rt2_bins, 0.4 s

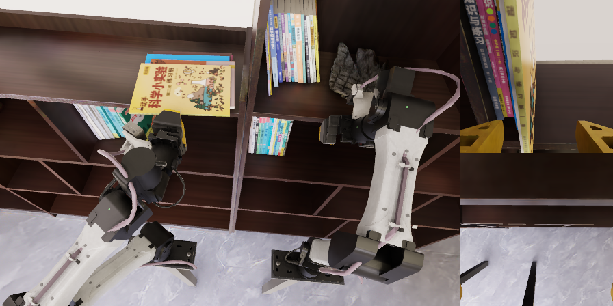R 275 -261 386, 44 1 -90, 2 -100 0, 94. L 230 158 455, 99 -11 -1, 1 -1 100, 45. Camera -138 11 950, 51 3 -86, 9 -100 2

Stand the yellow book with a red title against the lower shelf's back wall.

0 128 128 128 128 128 128 0 132 127 128 128 128 128 136
